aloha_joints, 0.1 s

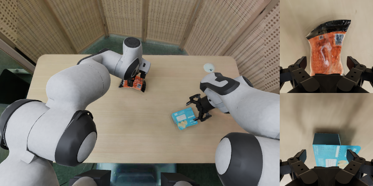R joints 1 19 -18 -133 36 126 -21, 430 -308 51, -18 45 -87, -93 -37 0, 85. L joints -12 36 -9 -101 8 134 37, 617 32 66, -3 2 -100, -96 27 3, 85. Camera 206 -20 903, 36 1 -93, 4 -100 0
[-0.202, 0.624, -0.154, -1.762, 0.135, 2.344, 0.638, 1.00, 0.018, 0.334, -0.309, -2.322, 0.620, 2.195, -0.364, 1.00]

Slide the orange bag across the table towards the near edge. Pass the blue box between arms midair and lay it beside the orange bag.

[-0.202, 0.662, -0.149, -1.776, 0.138, 2.426, 0.630, 1.00, 0.025, 0.367, -0.286, -2.351, 0.662, 2.271, -0.393, 1.00]
